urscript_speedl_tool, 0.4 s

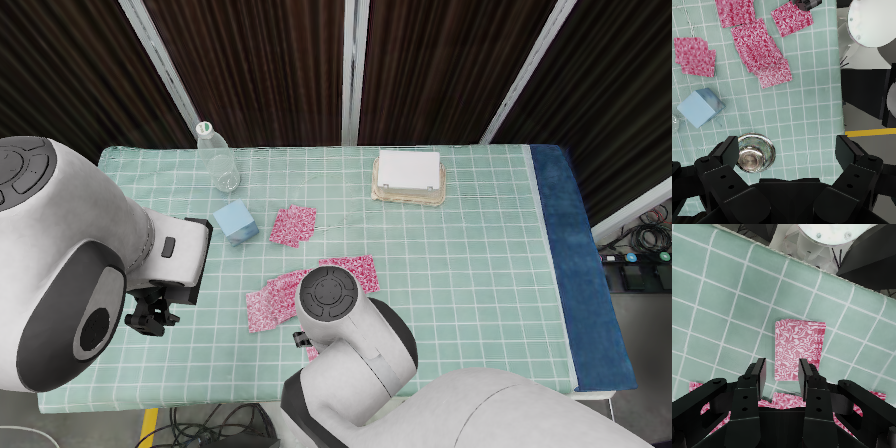R -9 793 114, 0 100 0, -93 0 -36, 30. L -221 563 146, 1 100 2, -10 2 -100, 85. Camera 892, 0 92 39, 100 0 0

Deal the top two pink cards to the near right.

speedl(in_tool([-0.012, 0.024, 0.039, 0.00, 0.01, 0.07]), a=5) # right
rq_move(177) # right
speedl(in_tool([0.000, 0.000, 0.000, 0.00, 0.00, 0.00]), a=5) # left
rq_move(0) # left
